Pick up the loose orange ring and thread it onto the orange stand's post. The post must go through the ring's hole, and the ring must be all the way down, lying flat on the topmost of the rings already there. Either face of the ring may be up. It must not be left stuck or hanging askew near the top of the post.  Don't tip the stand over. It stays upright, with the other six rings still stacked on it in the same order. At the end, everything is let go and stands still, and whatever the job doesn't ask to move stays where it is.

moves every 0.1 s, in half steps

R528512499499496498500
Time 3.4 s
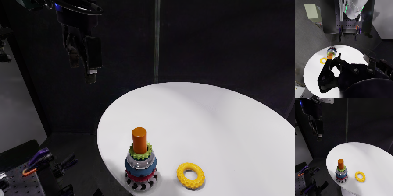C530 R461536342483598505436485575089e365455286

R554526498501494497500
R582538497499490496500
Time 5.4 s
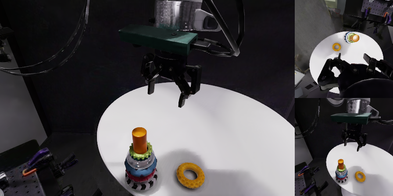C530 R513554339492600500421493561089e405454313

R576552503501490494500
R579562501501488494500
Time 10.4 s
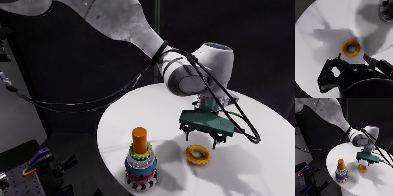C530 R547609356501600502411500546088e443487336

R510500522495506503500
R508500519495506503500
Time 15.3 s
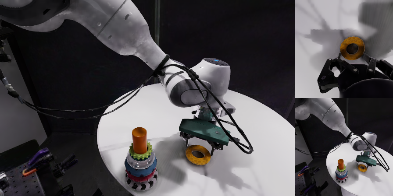C530 R548620359500600500412500548088e447494338

hold
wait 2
R502500499498500501460
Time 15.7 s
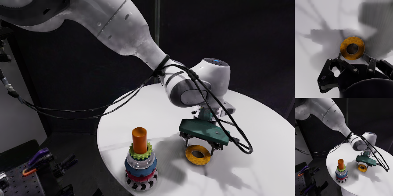C530 R548620359500600500412500548088e447494338

R502500499498500501460
R502498499498500501460
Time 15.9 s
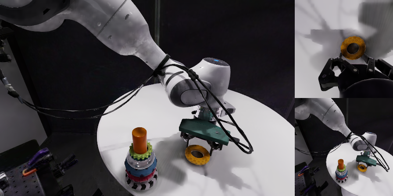C530 R548620359500600500412500548082e447494338

R500498500498500501460
R495456496498500501460
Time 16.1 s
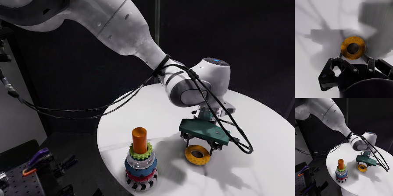C530 R548620359500600500412500548082e447494338

R490414495498500501460
R476374489
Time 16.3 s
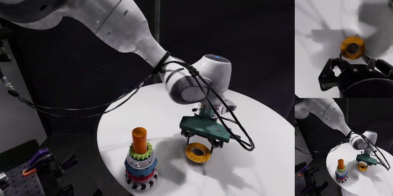C530 R548616359500600501412499548082e446492337

R461348480
R443342471
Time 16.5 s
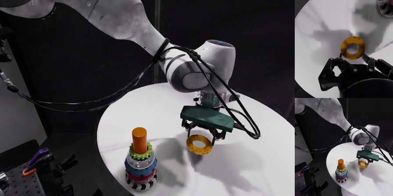C530 R547605359500600503412499548082e443486335

R429346465493498500490
R415358462493500500490
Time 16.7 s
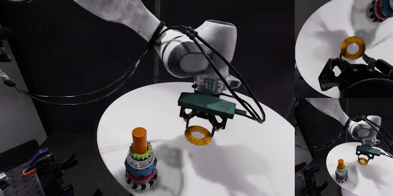C530 R544593358500600503412499547082e437478333

R409366459493500500490
R398376454493502500490
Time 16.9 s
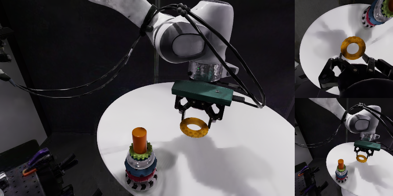C530 R538583355500600503411499546082e431471330

R392382451493504500490
R392404451493506500490
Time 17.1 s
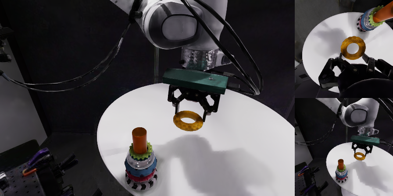C530 R532575353500600502411499546082e423465326

R394422455494506502490
R399438456494506502490
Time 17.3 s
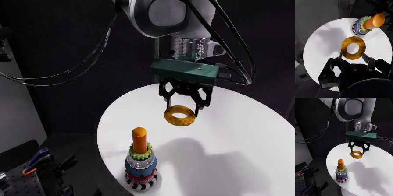C530 R525569350499600502411498546082e416460322

R401458455494504499490
R403470454494506499490
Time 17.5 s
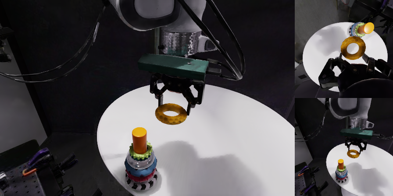C530 R518566347499600502411498545082e411456318

R407480456493506497490
R429484465495506496490
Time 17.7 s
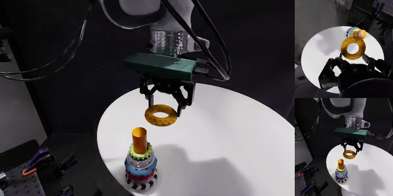C530 R511566344497600501411497546082e405454314

R444492472497506495490
R457500475496506493490
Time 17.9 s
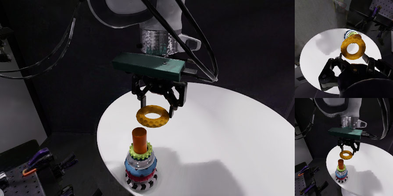C530 R506565343497600502411497546082e402453311

R466504477496506493490
R472506480496506493490
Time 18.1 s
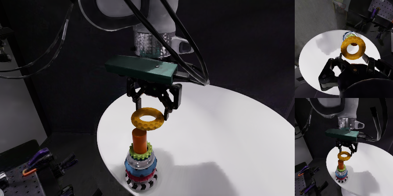C530 R503566342497600502411497546082e399452309

R479502483496506493490
R485498484496506493490
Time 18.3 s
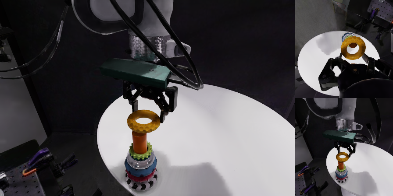C530 R500568341497600502411497546082e398452308

R489494483496506493490
R490494485496506493490
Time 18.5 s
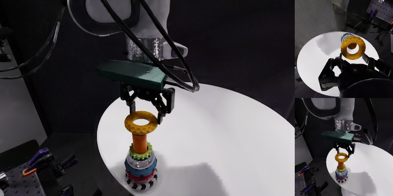C530 R499568340497600501411496546082e397452307

R492494484496506493490
R493494486496506493490
